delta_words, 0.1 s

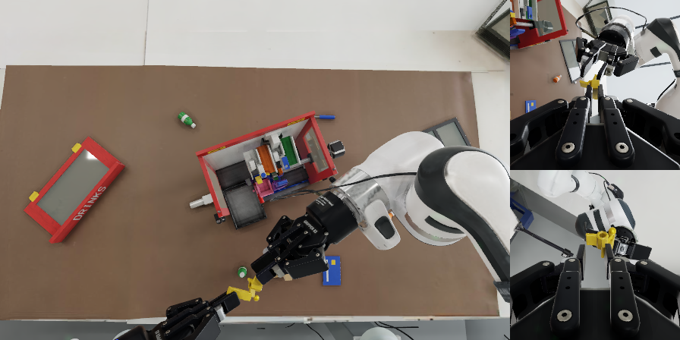R 21 461 -93, -81 1 -59, 29 -86 -42, 23. L -30 437 -131, 83 36 43, 42 -90 -6, 9. Camera 890, 2 99 14, 100 -2 0

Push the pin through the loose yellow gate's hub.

R right 15 up 2 away 8 tipaway 0 close 1 L down 2 away 1 tipaway 0 close 9
